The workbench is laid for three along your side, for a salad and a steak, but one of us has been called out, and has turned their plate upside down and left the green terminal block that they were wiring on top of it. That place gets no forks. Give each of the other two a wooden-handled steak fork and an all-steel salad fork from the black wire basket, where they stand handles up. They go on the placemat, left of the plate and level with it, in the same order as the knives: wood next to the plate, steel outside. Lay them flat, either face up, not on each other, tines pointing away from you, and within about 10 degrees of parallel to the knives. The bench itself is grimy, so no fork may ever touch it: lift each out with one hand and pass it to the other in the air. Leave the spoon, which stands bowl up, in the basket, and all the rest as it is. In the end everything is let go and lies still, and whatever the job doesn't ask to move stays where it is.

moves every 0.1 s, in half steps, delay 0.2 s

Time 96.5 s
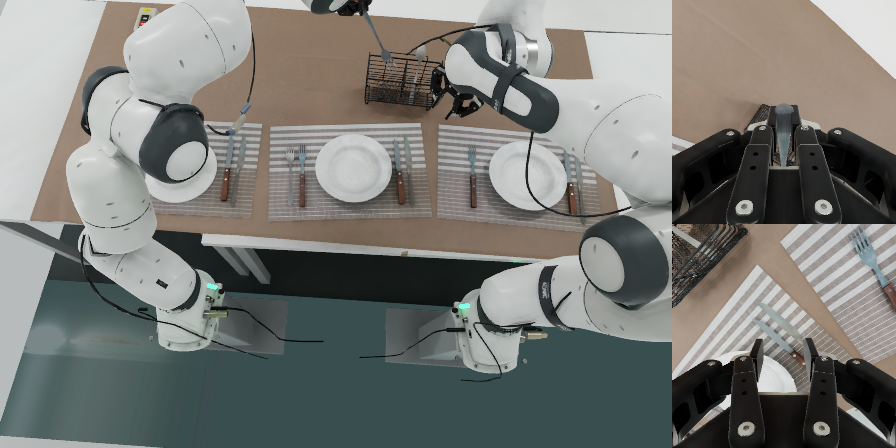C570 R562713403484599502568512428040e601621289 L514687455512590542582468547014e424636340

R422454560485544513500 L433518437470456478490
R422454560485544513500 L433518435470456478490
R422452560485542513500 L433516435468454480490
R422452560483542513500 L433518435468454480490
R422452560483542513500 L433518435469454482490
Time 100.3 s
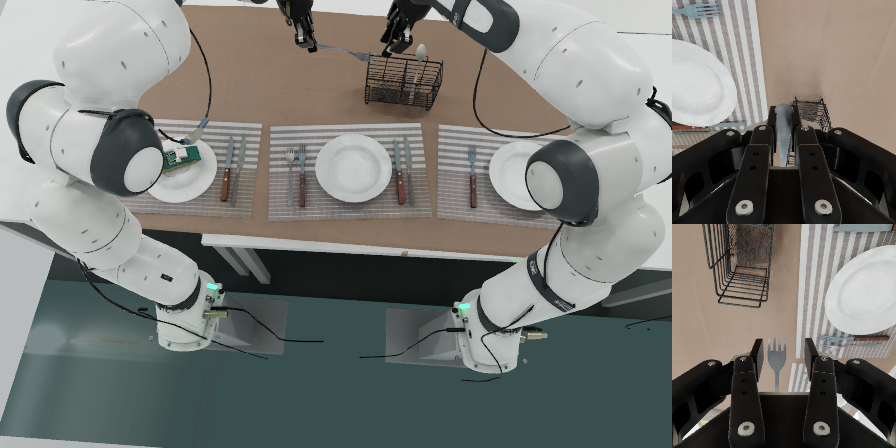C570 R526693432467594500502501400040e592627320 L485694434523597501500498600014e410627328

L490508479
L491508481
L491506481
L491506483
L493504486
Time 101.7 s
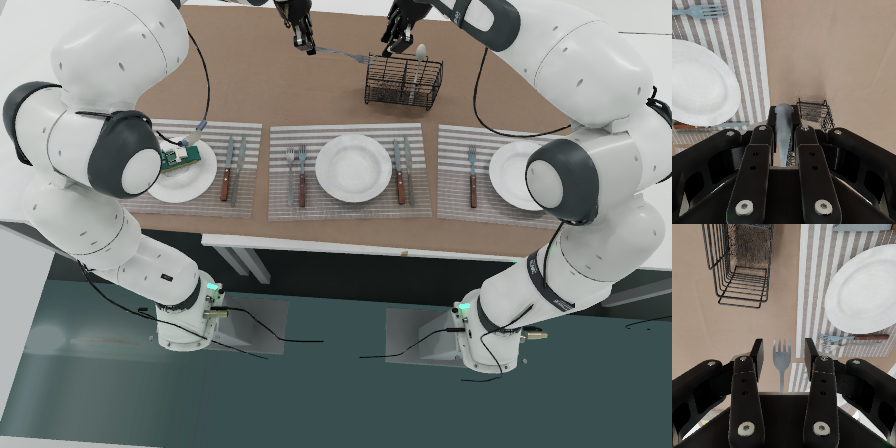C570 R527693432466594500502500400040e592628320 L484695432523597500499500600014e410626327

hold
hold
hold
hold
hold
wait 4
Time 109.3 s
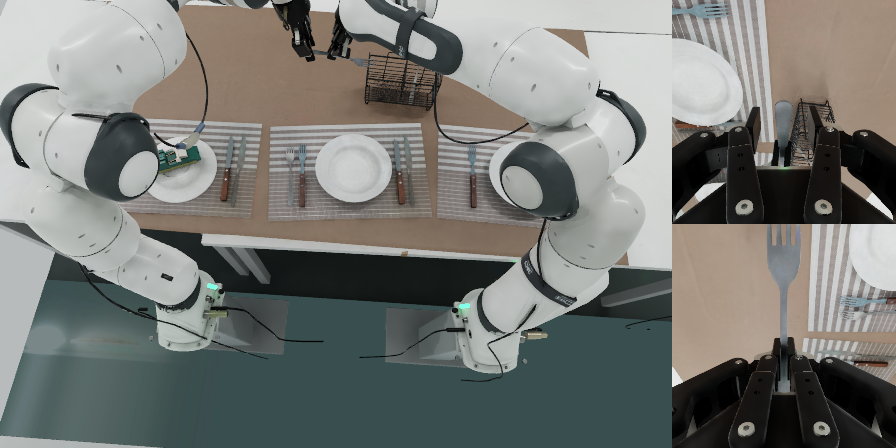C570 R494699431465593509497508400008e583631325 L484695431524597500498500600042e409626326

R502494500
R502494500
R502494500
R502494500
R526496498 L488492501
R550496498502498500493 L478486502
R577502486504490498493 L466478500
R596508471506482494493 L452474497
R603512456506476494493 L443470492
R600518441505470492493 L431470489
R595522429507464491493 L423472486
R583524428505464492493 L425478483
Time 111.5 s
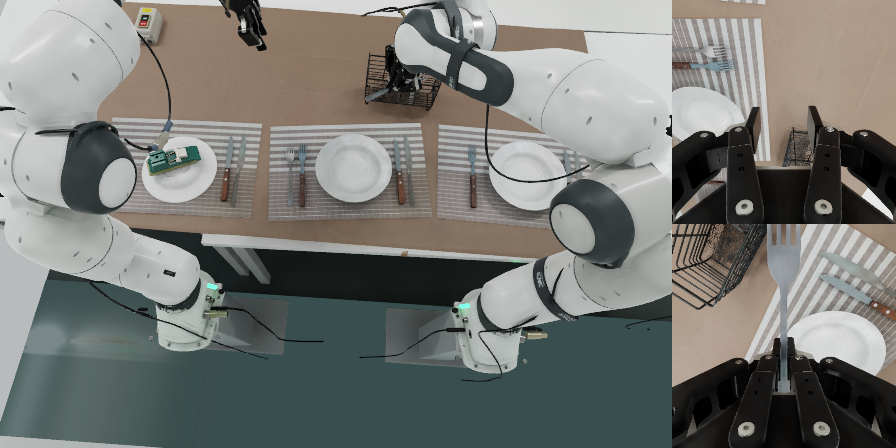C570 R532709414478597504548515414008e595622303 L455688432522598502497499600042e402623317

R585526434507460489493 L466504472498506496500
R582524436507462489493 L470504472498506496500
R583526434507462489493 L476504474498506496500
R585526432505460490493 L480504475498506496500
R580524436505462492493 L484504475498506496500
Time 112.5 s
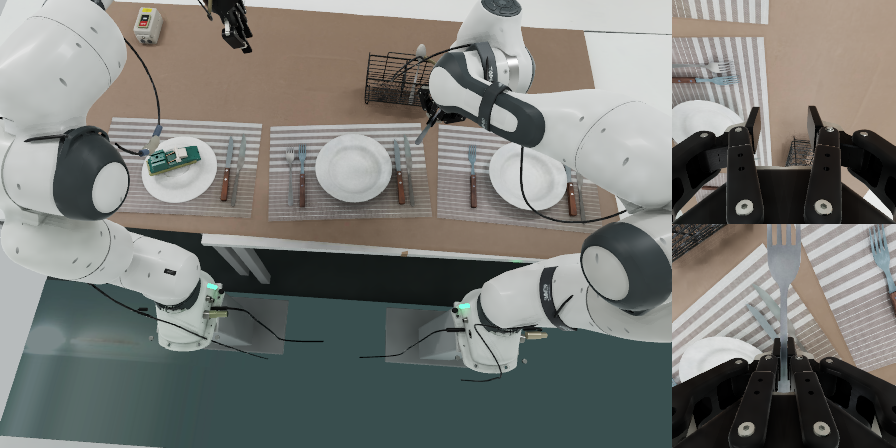C570 R559719397489599501584509446008e602621287 L447689431522598502497499600042e400622314

R576524436504462494493 L492502478498504496500
R575528434502460494493 L492502478498504496500
R577532434502460494493 L492502478498504496500
R576534436502462494493 L492502478498504496500
R568550441502466494493 L495502480498504496500
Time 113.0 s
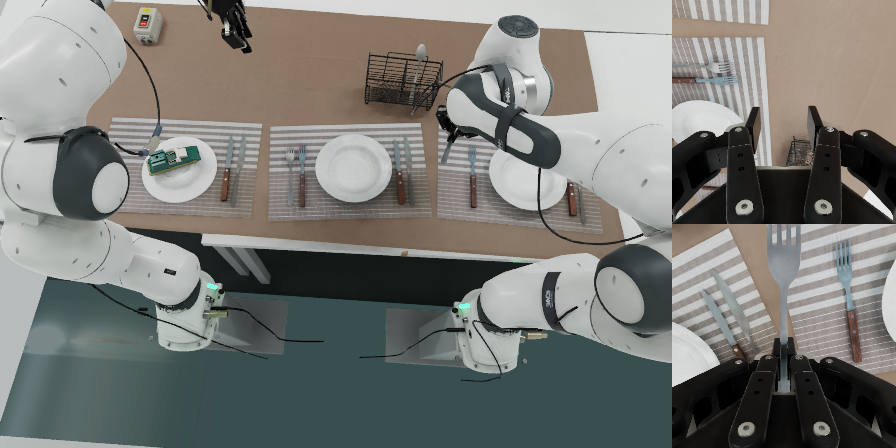C570 R572724388495600499594504467008e605622279 L447689431522598502497499600042e400622314

R560564446502468496493 L497500484498504496500
R552576448502470496493 L501500490
R539586459502478498493 L506500496
R526588468502486500493 L506500498
R516584477500490500493 L506500500
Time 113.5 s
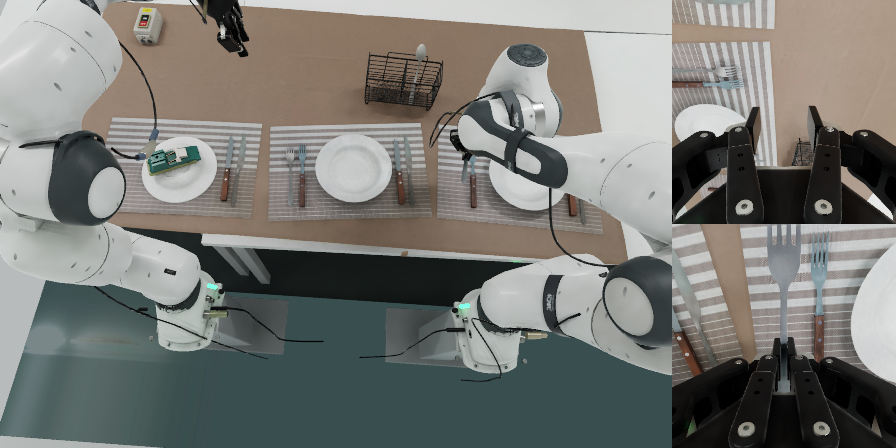C570 R583735381500600499599500485008e607622275 L445689429522598501498499600042e400622312

R511564483500492500493 L508500499
R509558489498494500493 L508500499
R510552493 L508500499
R510550495 L506500500
R510540493 L506500500
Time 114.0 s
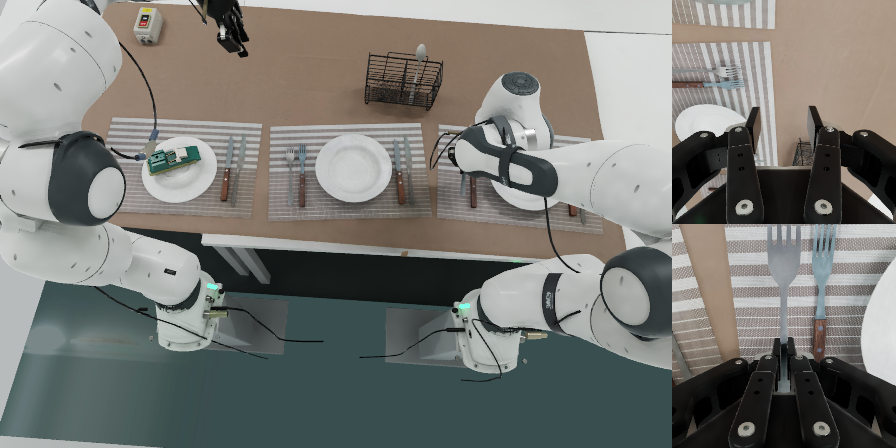C570 R584747378500600500599501488008e607622278 L445689429522598501499499600042e400622312

R510536493 L504500500
R510532493 L504500500
R509530491 L504500500
R509528491
R509528491
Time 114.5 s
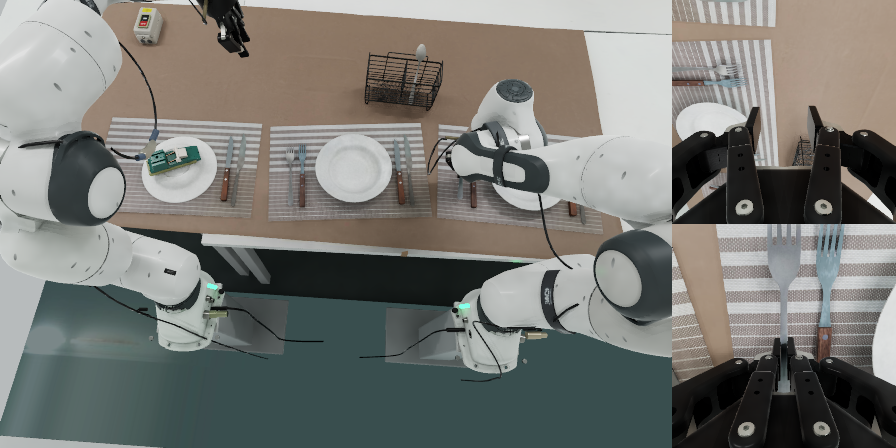C570 R584752379500600500599500489008e605621282 L446689428523597501499500600042e400622312

R509528491
R509528491
R509524491
R509518491
R509514491
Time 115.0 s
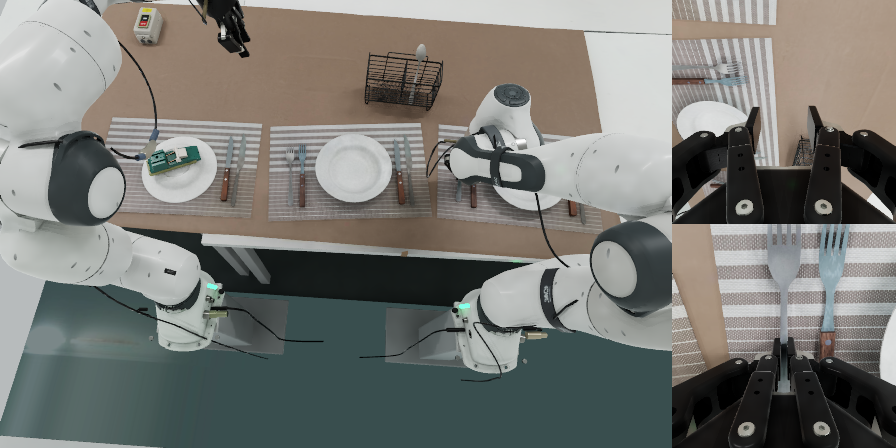C570 R584756379500600500599500489008e605621285 L446689428523597500499500600042e400622312

R509510491
R509510491
R509510491
R509510491
R509510491
R509510491
R508508493
R504506496
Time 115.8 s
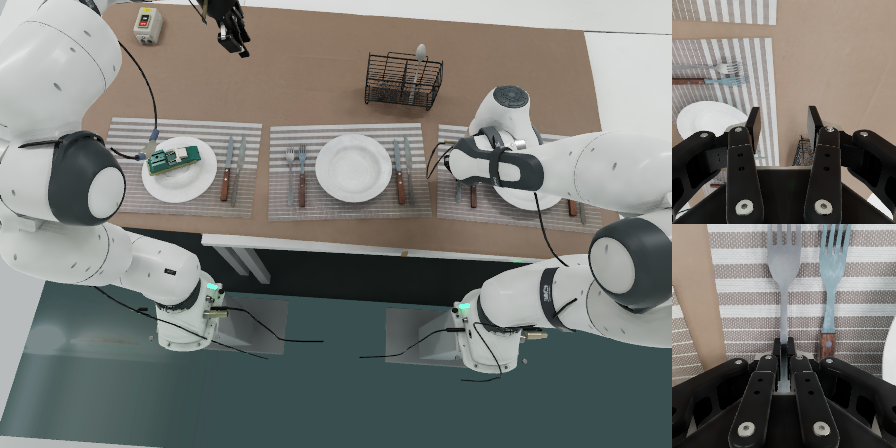C570 R585757378500600500599500489008e605621286 L446689428523597500499500600042e400622312

R502504496
R500504496
R500504496
R500504496
R500504496
R500504496
R500504496
R500504496
R500504496
R500504496
R500504496498500500517
R500504496498500500517
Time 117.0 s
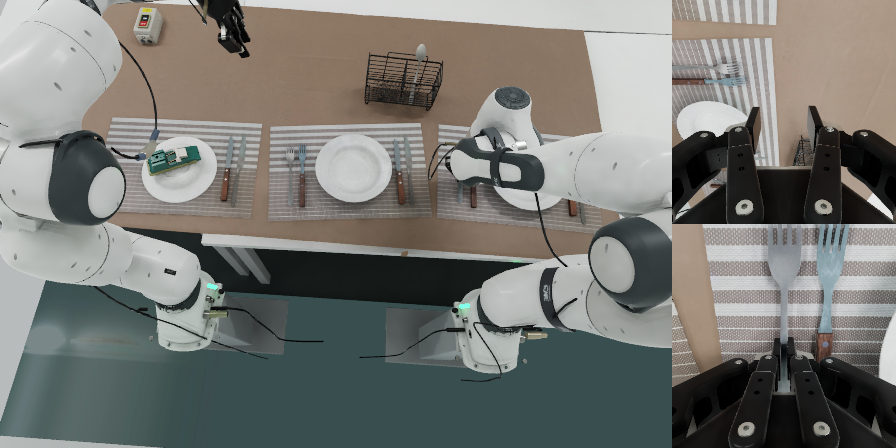C570 R585757378500600500600500490008e605621286 L446689428523597500499500600042e400622312

R500504496498500500517
R498500500500500500506
R496496504
R496496504
R496496504
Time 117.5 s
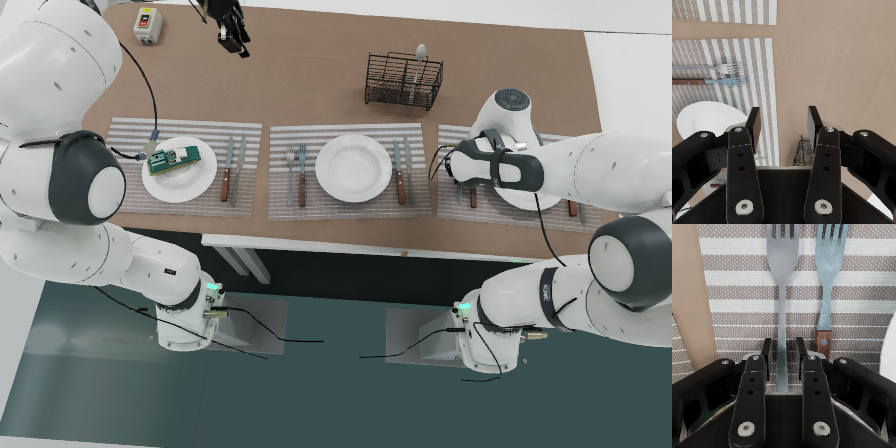C570 R586758377500600499600500491025e605621286 L446689428523597500499500600042e400622312

R496496504
R496496504
R496496504
R496496504
R496474504
R496452504
R498408502
R500368500
R512338495502502500521
R524328492504502502521
R535348487504502502520
R545374487504500500507
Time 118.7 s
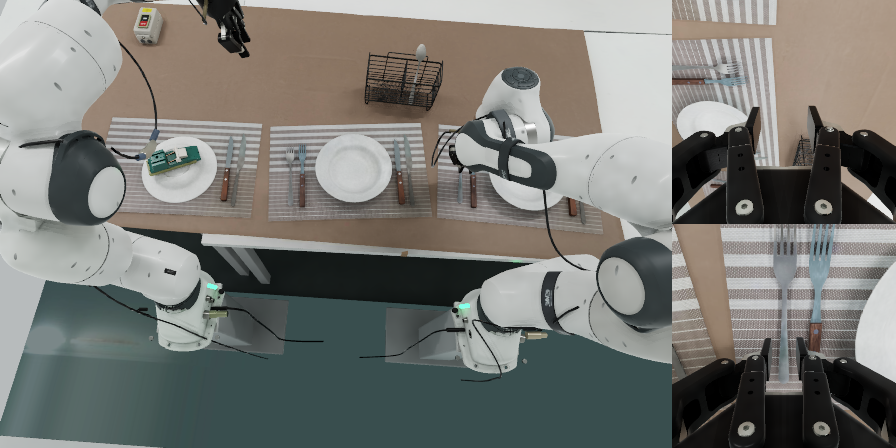C570 R586743379500600498600500491032e606622278 L446689428523597500499500600042e400622312

R541412487
R535440487
R525464490
R519478491
R517482491
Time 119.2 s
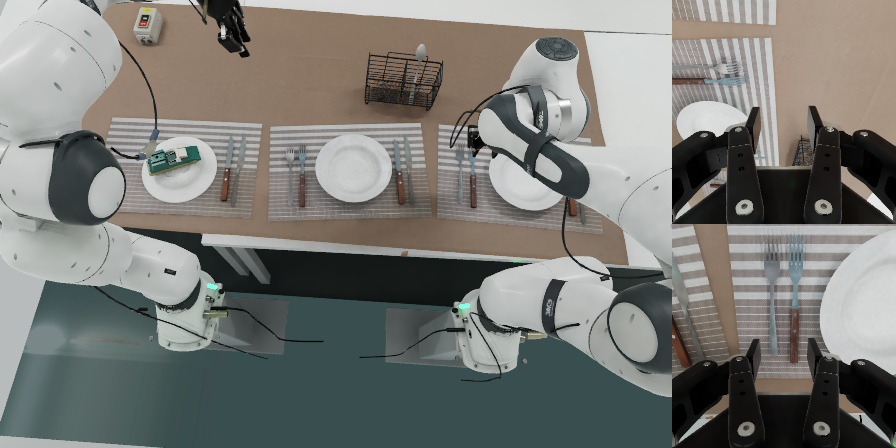C570 R591725379499600500600501490046e608625266 L446689428523597500499500600042e400622312

R515484489
R515484491
R515484491
R515484491
R515484491
R515484491
R515484491
R512486493
R506490494
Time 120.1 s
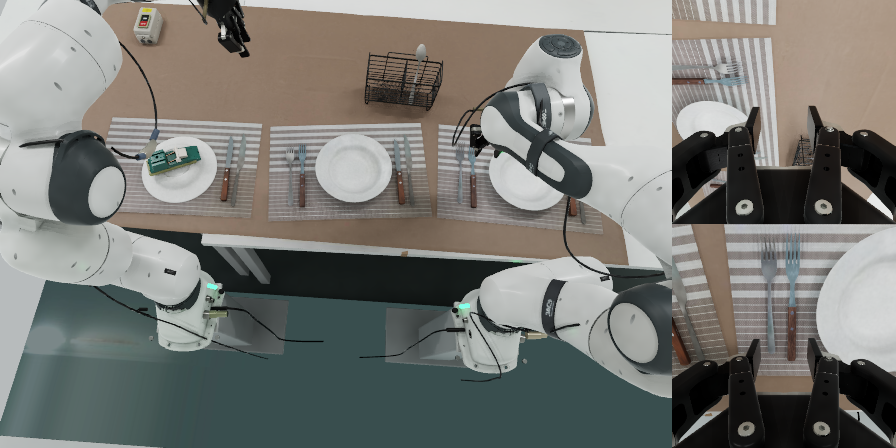C570 R592724379499600499600501490046e609625265 L446689428523597500499500600042e400622312

R504494496
R502498496
hold
hold
hold
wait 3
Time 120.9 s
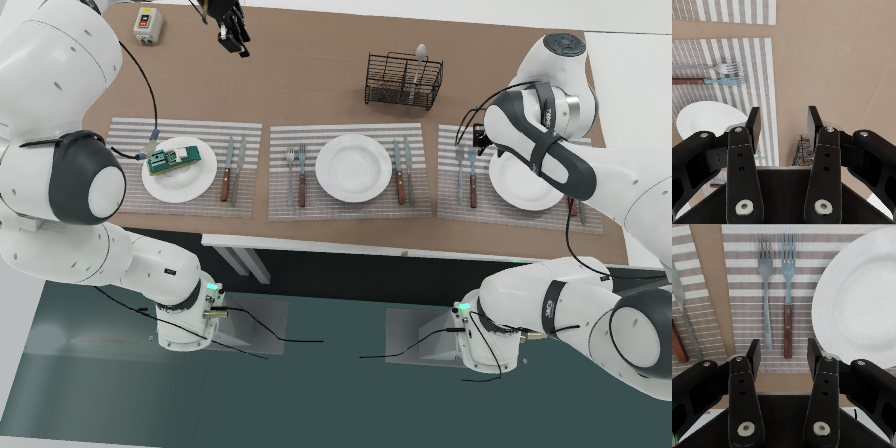C570 R593723378500600499600500490046e609625264 L446689428523597500499500600042e400622312

hold
hold
hold
hold
hold
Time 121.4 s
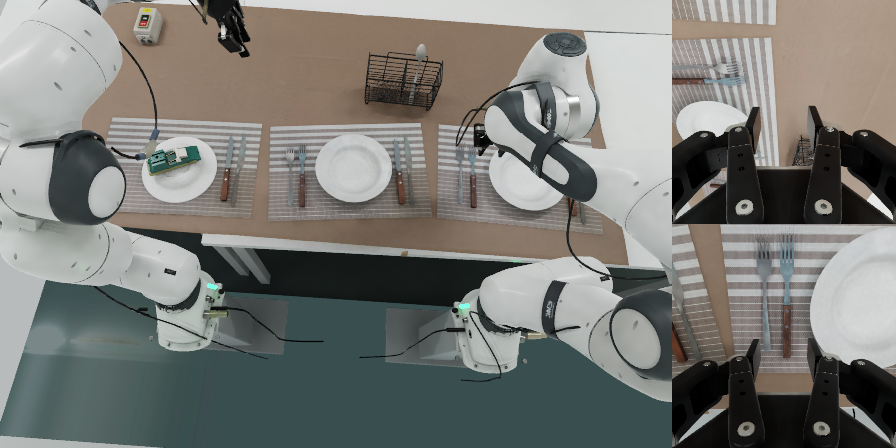C570 R593722378500600499600500491046e609626264 L446689428523597500499500600042e400622312

hold
hold
hold
hold
hold
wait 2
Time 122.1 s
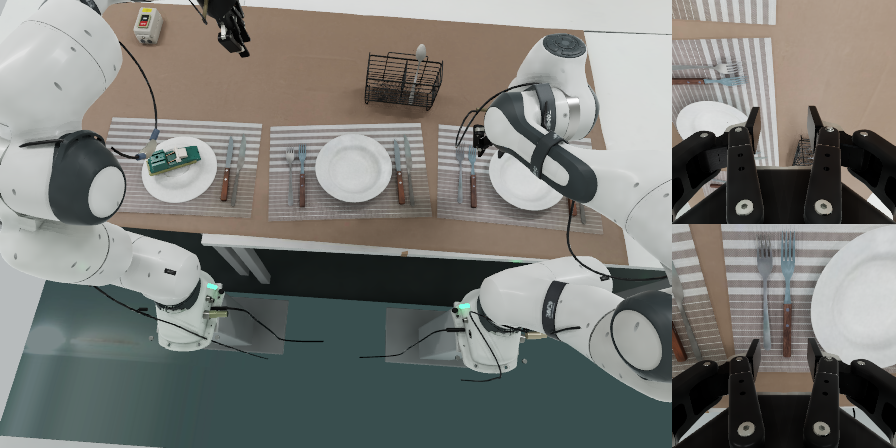C570 R593723378500600499600500491046e609626263 L446689428523597500499500600042e400622312

hold
hold
hold
hold
hold
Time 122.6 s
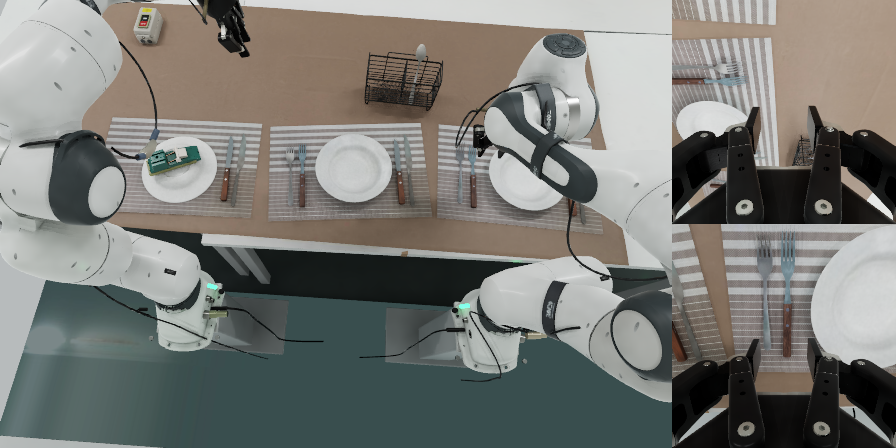C570 R593723378500600499600500491046e609626263 L446689428523597500499500600042e400622312

hold
hold
hold
hold
hold
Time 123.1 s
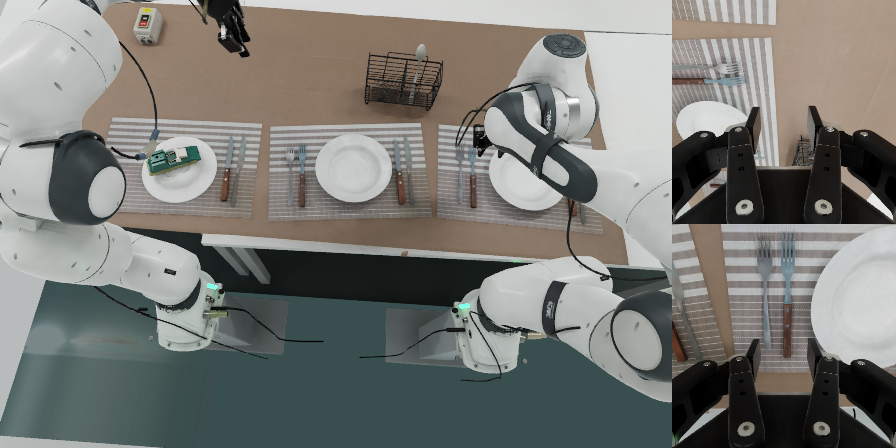C570 R593723378500600499600500491046e609626263 L446689428523597500499500600042e400622312

done
